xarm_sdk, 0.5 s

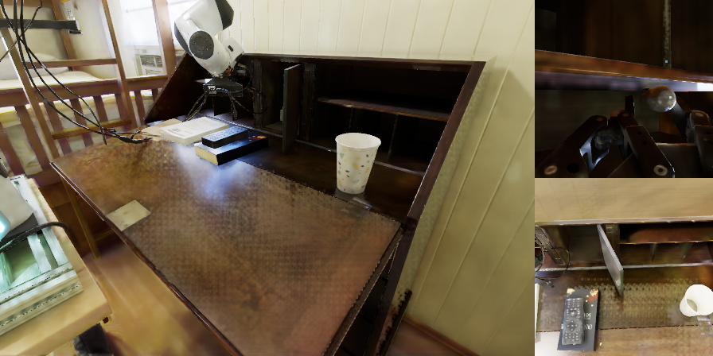R 789 183 148, 76 54 -36, -58 82 0, 41. Camera 71 -670 285, 64 60 -47, 68 -73 -1
arm.set_servo_cartesian([788.9, 182.9, 148.5, -179.5, 68.7, -144.2])
arm.set_gripper_position(396)

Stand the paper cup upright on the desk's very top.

arm.set_servo_cartesian([788.9, 180.8, 149.0, -179.4, 68.6, -144.0])
arm.set_gripper_position(385)
